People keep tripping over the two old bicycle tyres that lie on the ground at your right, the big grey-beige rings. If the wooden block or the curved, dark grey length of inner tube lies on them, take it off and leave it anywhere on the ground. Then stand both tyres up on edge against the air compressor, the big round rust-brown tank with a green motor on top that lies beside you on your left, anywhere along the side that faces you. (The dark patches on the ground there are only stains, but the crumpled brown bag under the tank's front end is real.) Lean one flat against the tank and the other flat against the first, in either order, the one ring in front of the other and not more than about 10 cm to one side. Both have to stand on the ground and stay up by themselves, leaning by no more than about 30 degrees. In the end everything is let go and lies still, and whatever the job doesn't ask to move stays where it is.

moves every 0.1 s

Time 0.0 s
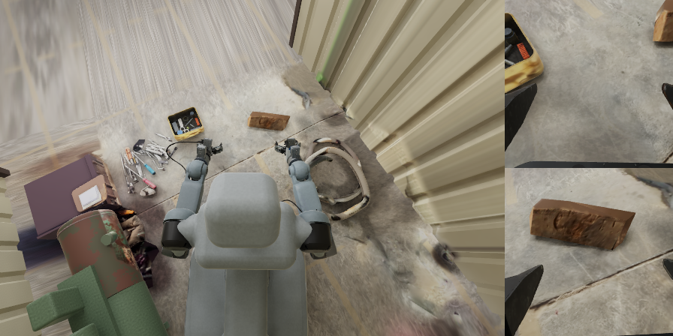C572 R542822400483559579598503519101e572778250 L439829404515560578598500481101e417779251

R506502490498499500500
R512504480497499499500
R518506475496499498500
R515506474496498499500e527486485
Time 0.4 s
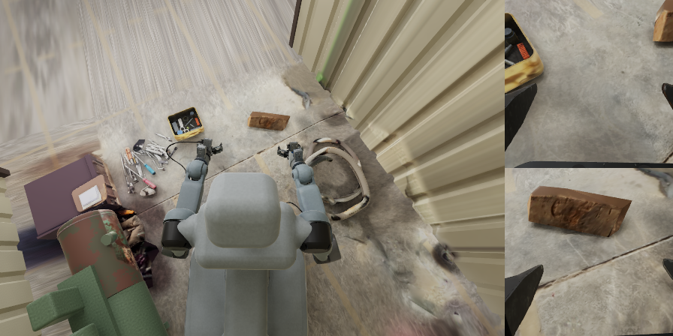C572 R546823392482562576598503521101e576776246 L439829404515560578598500481101e417779251

R516505475496498499494e531484486
R516505475496498498494
R514505475496498498494
R516505475496498498500
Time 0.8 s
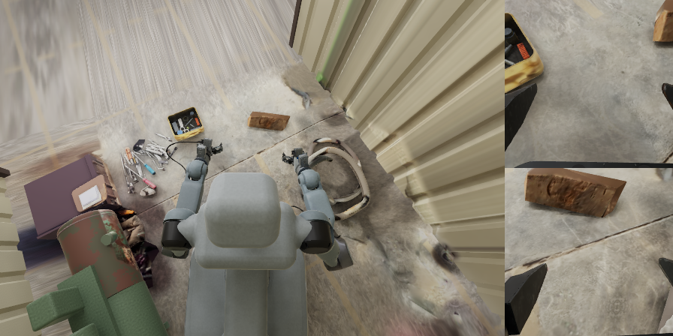C572 R551825384481566573597503523096e584771240 L439829404515560578598500481101e417779251

R516506475496498499500e527480487
R516506475496498499500e530477488
R516506475496498498495
R514505474496498498495
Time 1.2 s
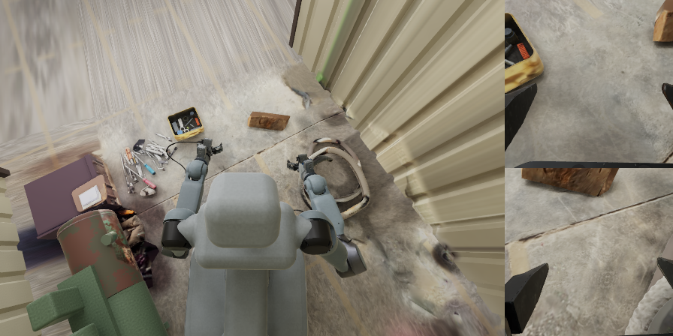C572 R557827374480570568597503525094e594763235 L439829404515560578598500481101e417779251

R515505475496498498494e524476489
R516505475496498499500e527472492
R516505475496498498500
R515506474496498499500
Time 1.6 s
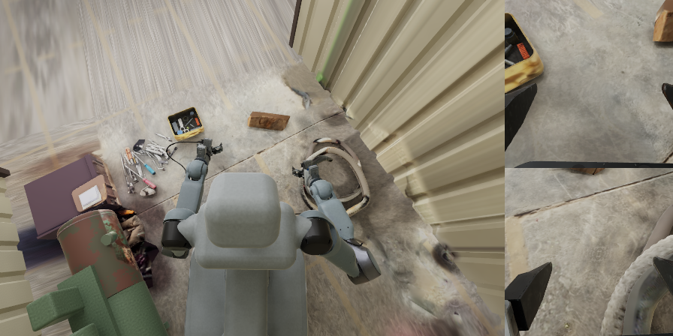C572 R563829362480575563596502528088e603753230 L439829404515560578598500481101e417779251

R514505475496498499500e522472493
R516505475496498498500e524469496
R516505474496498498494
R515506473496498499494
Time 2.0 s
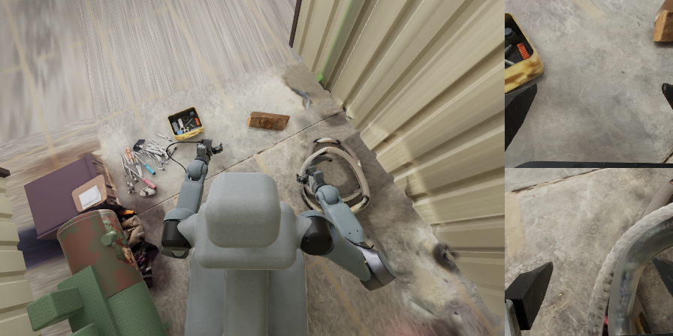C572 R569831352479579558595503530085e610742227 L439829404515560578598500481101e417779251

R515506475496498499493e517471497
R515505475496498499500e519469500
R516505475496498498500
R515506474496498498500
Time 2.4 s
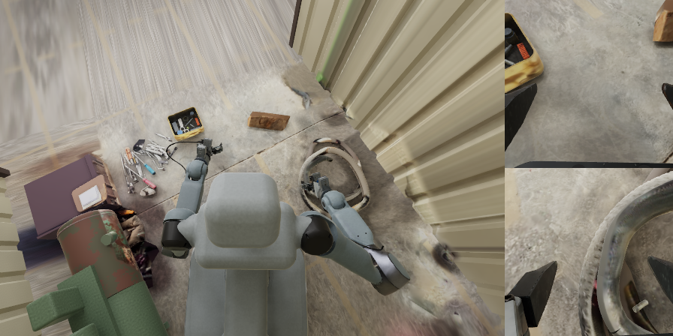C572 R574833343479582554595503532080e616733225 L439829404515560578598500481101e417779251

R515505475496498499500
R516505475496498499500e511473500
R515505477496499498494e511474502
R514506479496499498494
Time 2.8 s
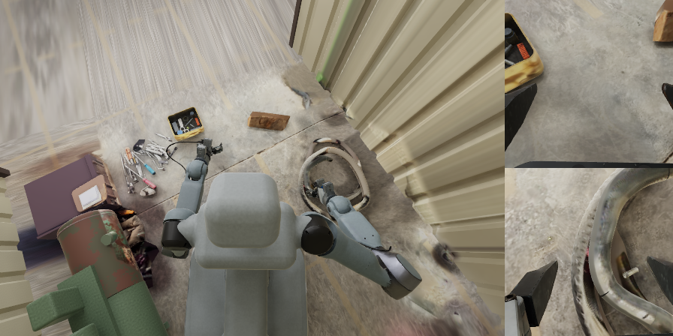C572 R580835333479585549594503534077e619723224 L439829404515560578598500481101e417779251

R510504484497499499495
R506502491
R505502493
R505502492499499500500
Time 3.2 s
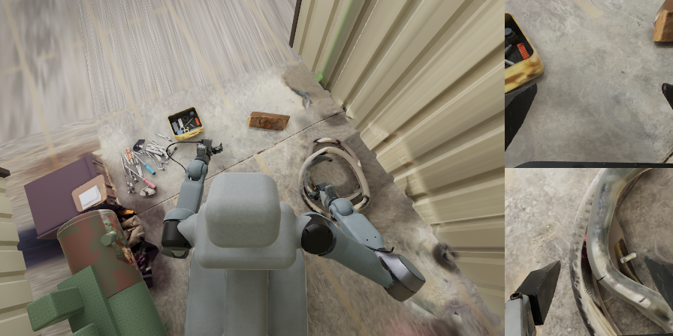C572 R582836329479586547594504535075e620719223 L439829404515560578598500481101e417779251

R507502491e504490502
R507501493
R506502493499500499500
R505502493498500499500
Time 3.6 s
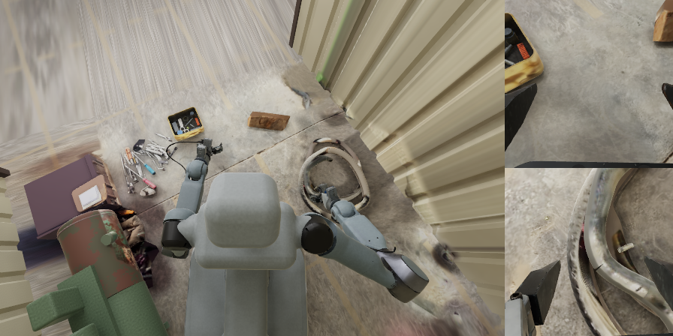C572 R584837326479587545593504535075e621716223 L439829404515560578598500481101e417779251

R505502493
R503501496
R501501498
hold
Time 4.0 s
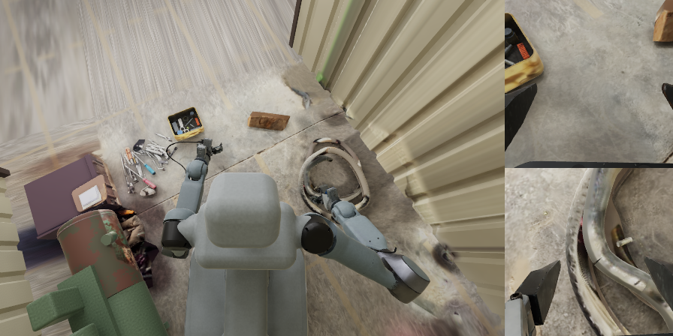C572 R585837325480587545593504535075e621716223 L439829404515560578598500481101e417779251

hold
R498506508500503503493
R494512517499506506493
R493514522499509508490
R493514523500509508494
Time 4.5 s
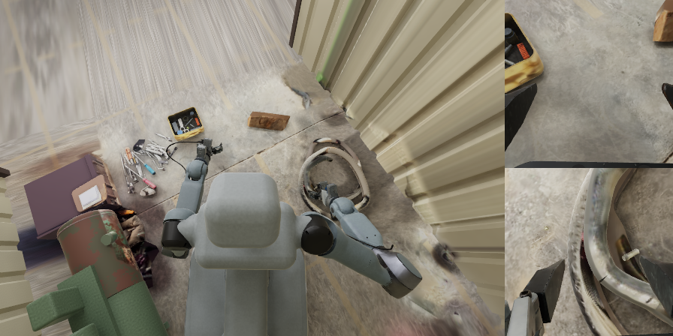C572 R583840330477586546595511528067e620723225 L439829404515560578598500481101e417779251

R493516521500508507492
R493517520499507506494
R494518517499505504500e494523513
R494519516500503503500e495520514
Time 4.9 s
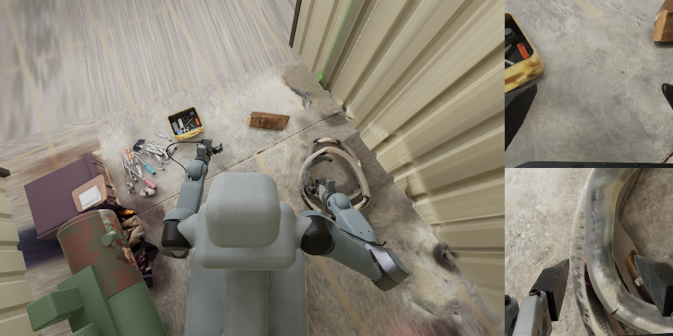C572 R580847340474584548596519519059e616735229 L439829404515560578598500481101e417779251

R497512509
R497511507
R497513508
R496514507
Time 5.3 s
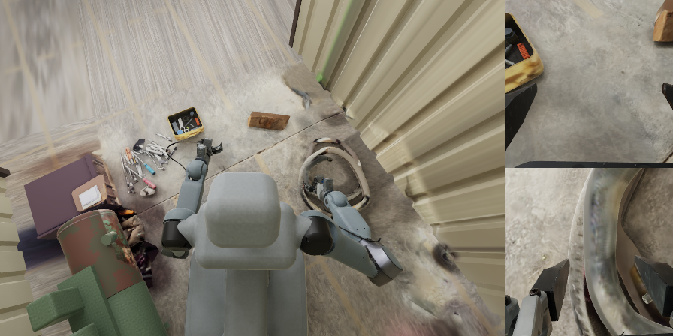C572 R579852343473583549596520518059e615740232 L439829404515560578598500481101e417779251

R498509503
R498507503e502502508
R498507503e502502509
R500507504
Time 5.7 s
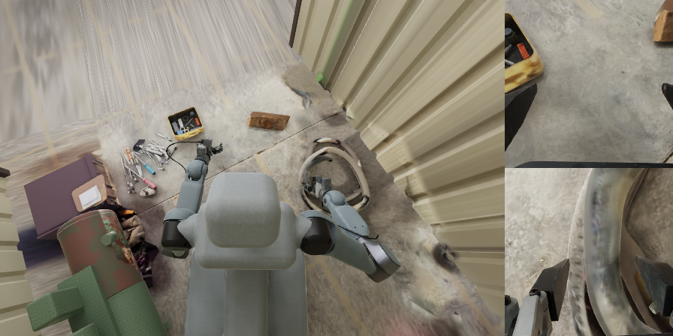C572 R578855344473583548596520518059e614742235 L439829404515560578598500481101e417779251

R500507504
R498507504
R497506504
R498505502
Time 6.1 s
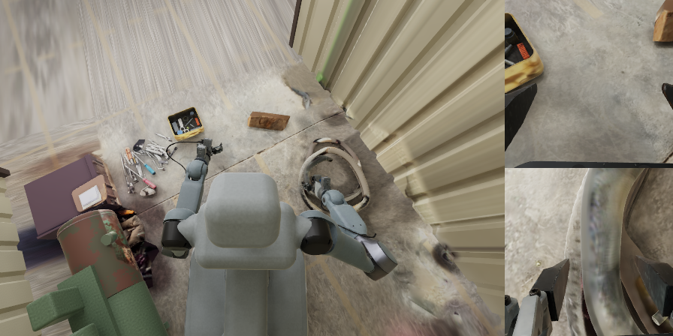C572 R578857346474583549596520518059e614744236 L439829404515560578598500481101e417779251

R499503501500500500460
R500501500500500500460
R499500500500500500460e503498503
R500500500500500500469
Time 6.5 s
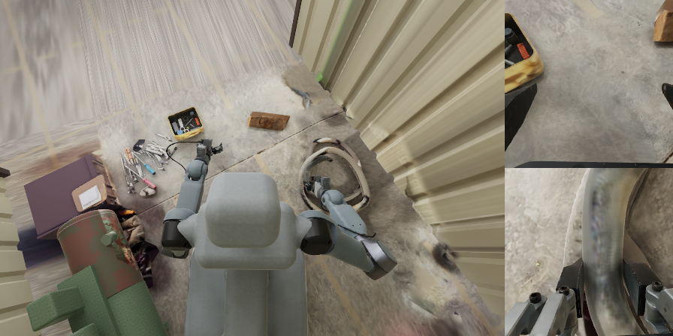C572 R577858346474583549596520518032e614744237 L439829404515560578598500481101e417779251

R500500500500500500469
R500500500500500500469
hold
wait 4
R501477497499503499490
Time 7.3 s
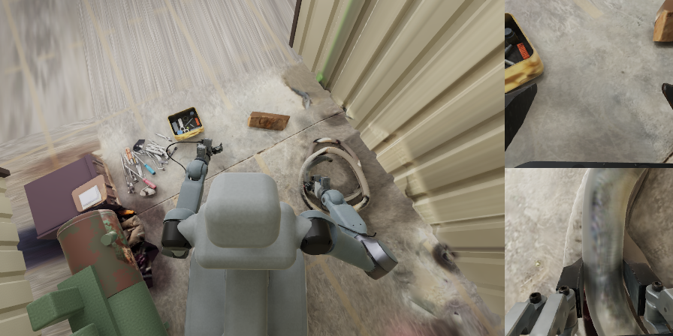C572 R578857346474584548597520516032e614742236 L439829404515560578598500481101e417779251

R503454494499506499490
R500441495500506499490
R499442493500505499490
R500452489499506499490e515461491
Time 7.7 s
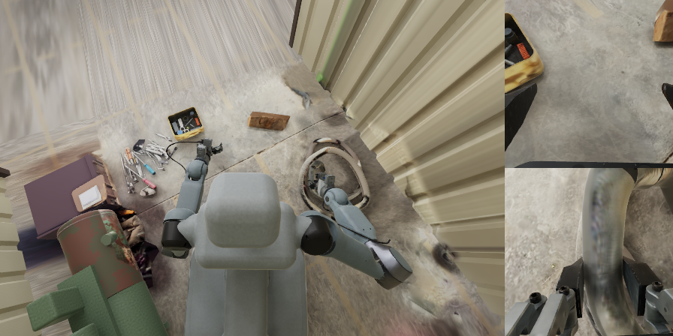C572 R580836343481585549598519506032e619731230 L439829404515560578598500481101e417779251

R503461487499507498490e513462493
R505476481499507498490
R506487478499508499490
R509497474498509499490
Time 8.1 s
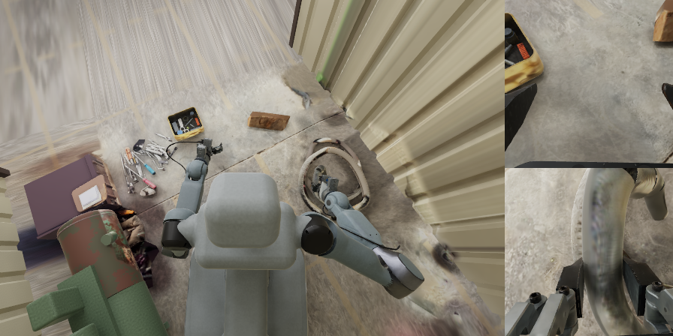C572 R582828337488586549599516496032e620721225 L439829404515560578598500481101e417779251

R510500474498509499490e495488483
R511502473498510499490e495488483
R511503473498509498490
R510503472498510498490
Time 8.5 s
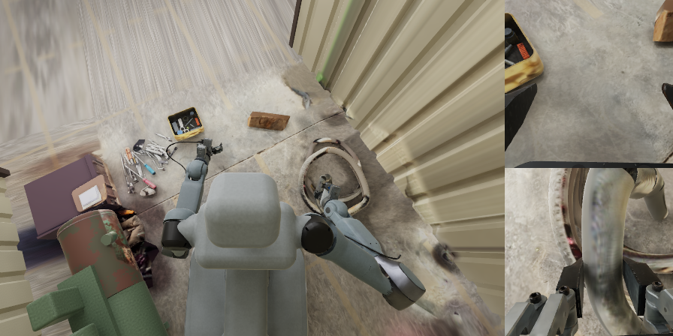C572 R587829325497588548597514480032e617717217 L439829404515560578598500481101e417779251

R511502473498510498490
R511501474499509499490
R512502474499509498490
R513503472498510498490
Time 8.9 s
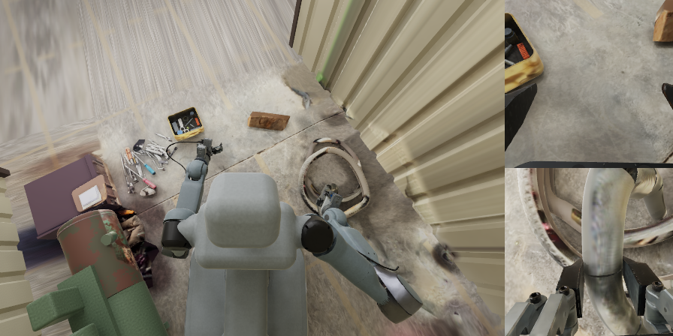C572 R591830315506589545594511467032e611716208 L439829404515560578598500481101e417779251

R511502473498510499490
R512502473498510498490
R512502473498510498490e481498478
R511503473498510498490e480498479
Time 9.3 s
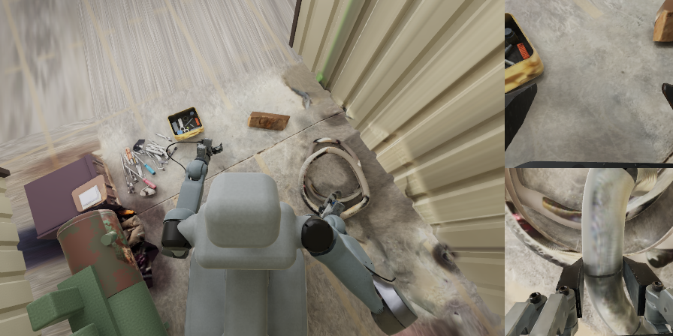C572 R596832304514590541588508453032e604714201 L439829404515560578598500481101e417779251

R512503473498510498490
R512502473498509498490
R514503469497510498490
R515504469497510498490
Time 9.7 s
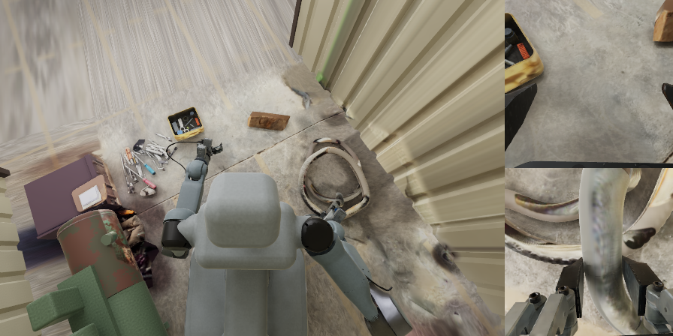C572 R599832295520590538582506442033e598713195 L439829404515560578598500481101e417779251

R516505467497511498490
R516506466497511497490e479497484
R516506467496511497490e479499485
R514508470497509498490
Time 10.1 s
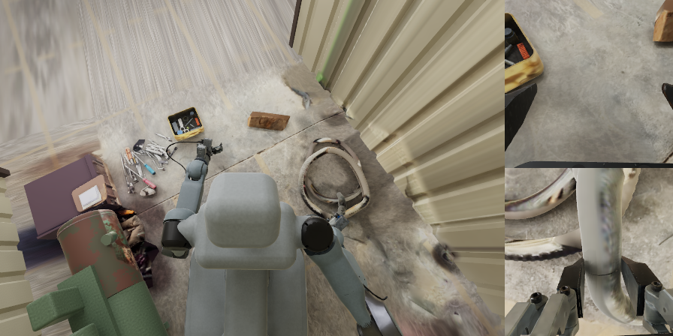C572 R604834285528591532573502431031e591712190 L439829404515560578598500481101e417779251

R512510473497508498490
R512514473497508498490
R510517474497508499490
R510522472496507499490
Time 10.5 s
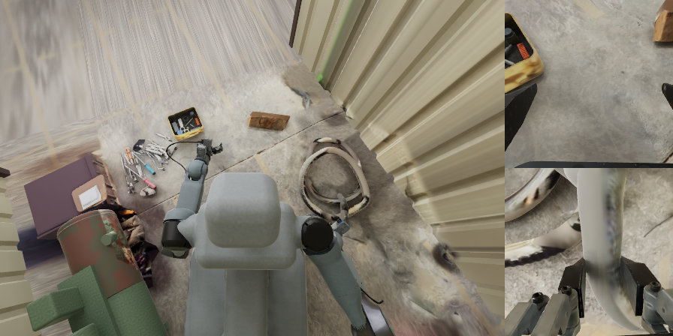C572 R607837280532590529567501425030e587714188 L439829404515560578598500481101e417779251

R509525472496506499490
R508527477497505499490
R506528483498504499490
R503525491500503500490
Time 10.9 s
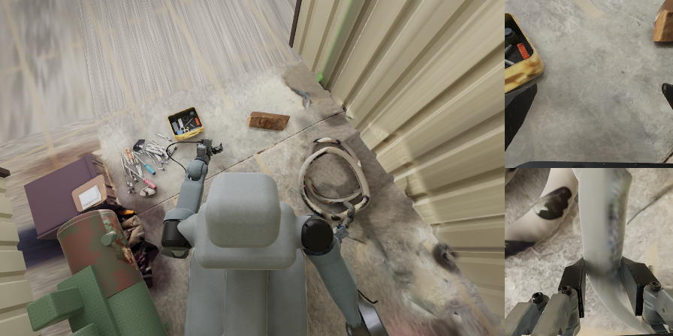C572 R611848273535590525561498421030e585720188 L439829404515560578598500481101e417779251

R502524489499503500490e490516500
R502522483497503500490e490513499
R501517480496502501490
R502516477495502500490
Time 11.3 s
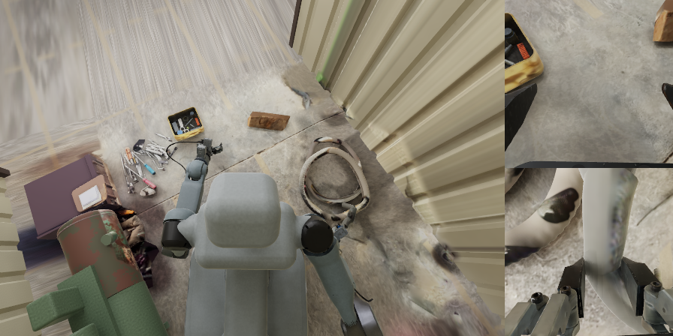C572 R611852275535590527560500420030e583724188 L439829404515560578598500481101e417779251

R502517476495502500490
R503517475495503500490
R503517474495503500490
R502517474495503500490
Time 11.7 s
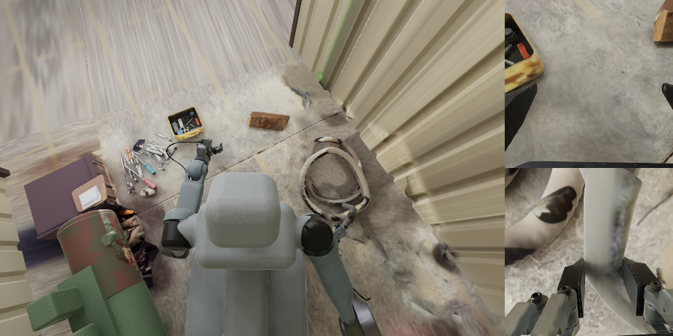C572 R612855275536589527559500419031e582727189 L439829404515560578598500481101e417779251

R501517473494502501490
R500518472494502501490
R498516472494502501490
R496513474494502501490
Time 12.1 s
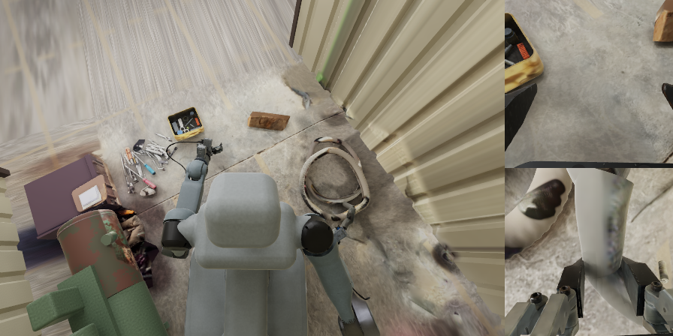C572 R613858272537589525559498419031e582728190 L439829404515560578598500481101e417779251

R496508480496502501490
R498507483496502501490
R498506484497501501490
R498506484497501501490
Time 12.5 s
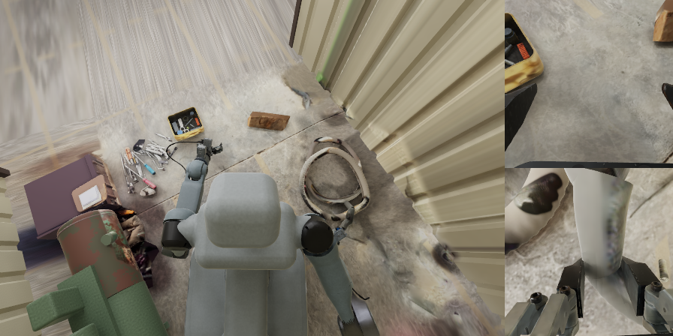C572 R612859271537590524558498419031e582728189 L439829404515560578598500481101e417779251

R499505484497501501490
R499505485497502501490
R499505485497502501490
R499505485497501501490
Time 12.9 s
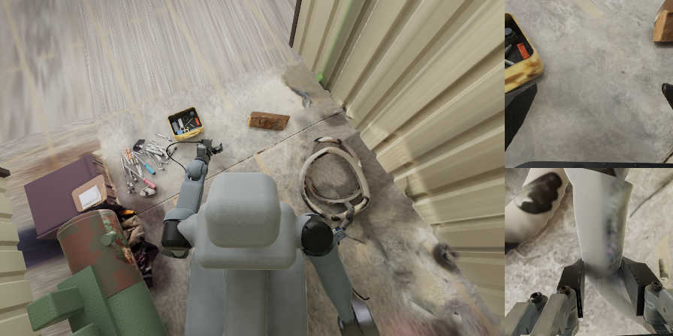C572 R612859271536590524558498419031e582728189 L439829404515560578598500481101e417779251

R499505485497501501490
R499505485497501501490
R499505485496501500490
R499505485496501500490
R498505485497501501490
R498505486497501501490
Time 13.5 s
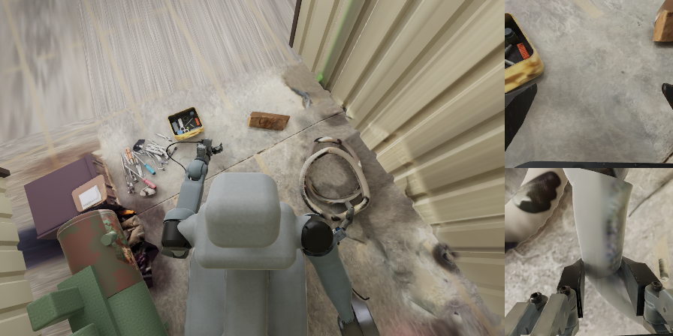C572 R612859271536590524558498419031e582728189 L439829404515560578598500481101e417779251

R499505486497501501490
R499505486497502501490
R499505486497502501490
R499505486497501501490
R499505486497501500490
R499505486497501500490
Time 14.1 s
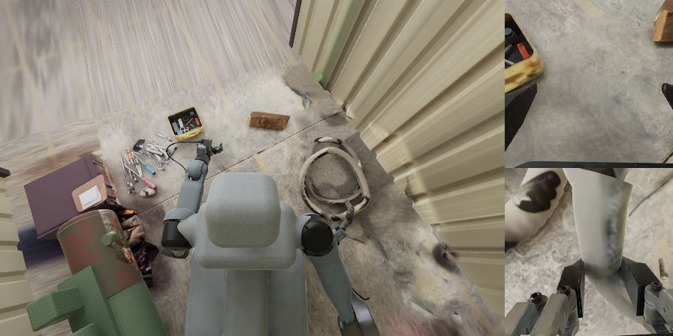C572 R612859271536590524558498419031e582728189 L439829404515560578598500481101e417779251

R499505486497501501490
R499505487497501501490
R499505487497501501490
R508488473497502501490
R517471460497503501490
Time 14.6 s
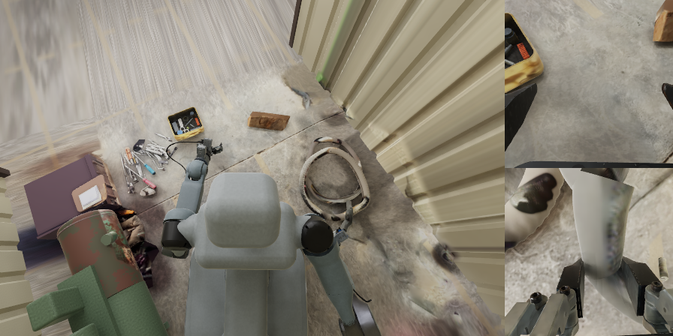C572 R614856267535591523557499418031e582723188 L439829404515560578598500481101e417779251

R523463452496503499490
R524463458498503499490
R523471462499503499490
R522478468
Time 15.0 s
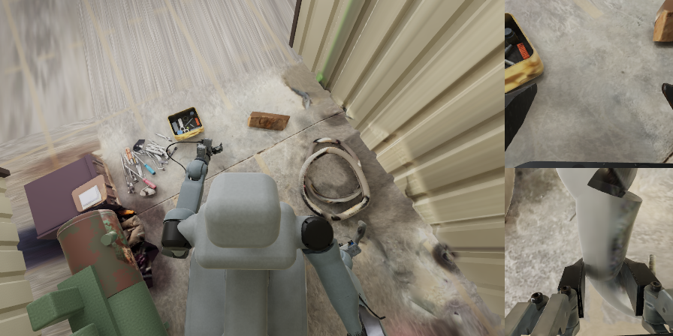C572 R621844252536591520555497416030e580706183 L439829404515560578598500481101e417779251

R517490474500502500490
R517498474e491491495
R516508474e492501496
R515514474
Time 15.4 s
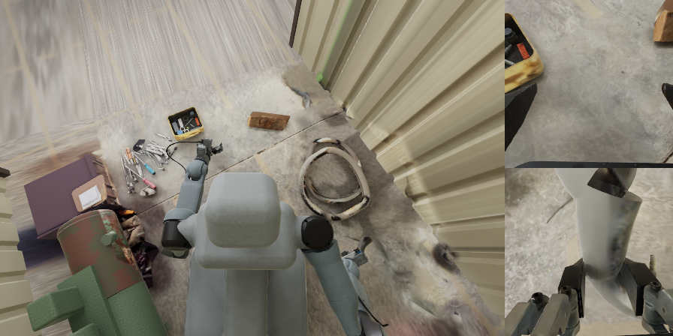C572 R626843243536591520553498415030e578701181 L439829404515560578598500481101e417779251

R514517476499501499490
R513517477
R513518477
R513518476499502500490
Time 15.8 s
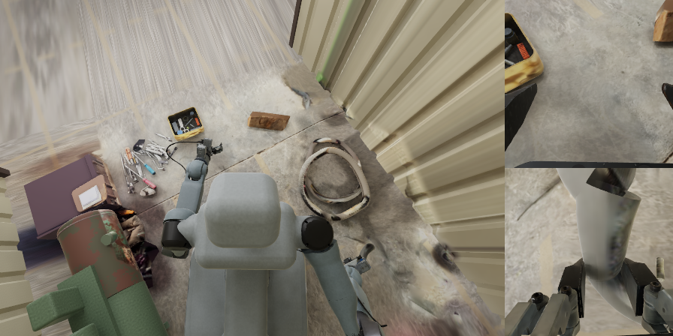C572 R632850234537591519552497415030e578705182 L439829404515560578598500481101e417779251

R512518477
R512518478
R511519478
R511520471
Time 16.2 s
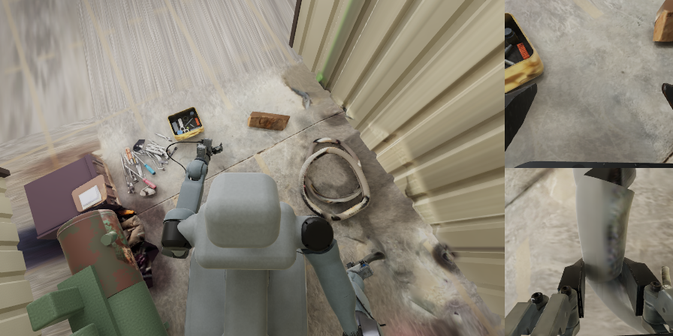C572 R637857229538590521552498415030e579710183 L439829404515560578598500481101e417779251

R509519468497502500490
R507516471497502500490
R505512481
R502508489
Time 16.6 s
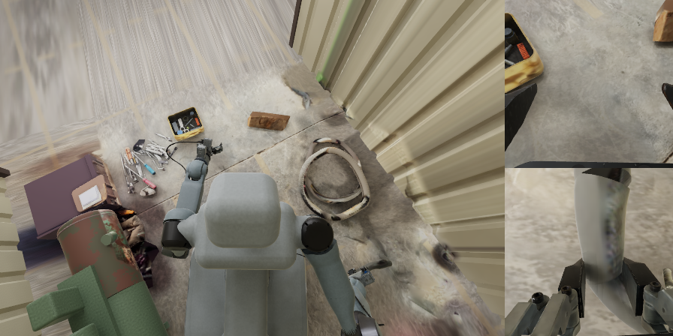C572 R640862220538591519551496414030e579714183 L439829404515560578598500481101e417779251

R501507490
R502506492
R502506491
R501506491
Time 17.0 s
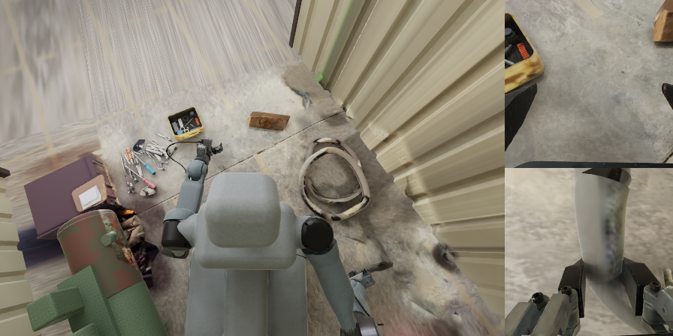C572 R641864217538591518550496414030e579715184 L439829404515560578598500481101e417779251

R501506492
R502506493
R502506493
R500504495
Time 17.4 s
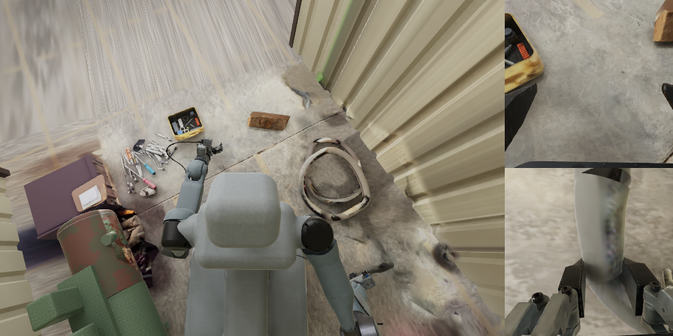C572 R642866215538591518550496414030e579717184 L439829404515560578598500481101e417779251

R498502497e495503499
R498501498
R499501498
hold
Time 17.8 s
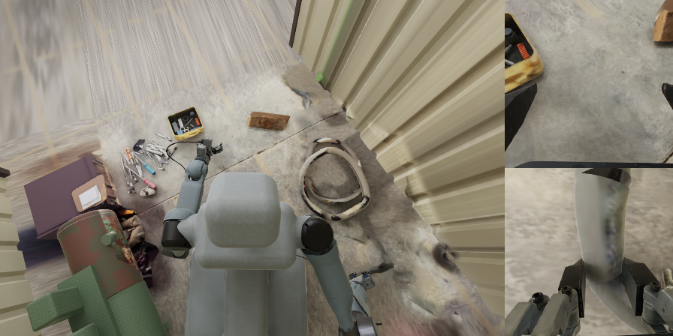C572 R642866215538591518551496414030e579718184 L439829404515560578598500481101e417779251

hold
hold
R498504499497501506490
R498508499494502511490
R503504502496501506490
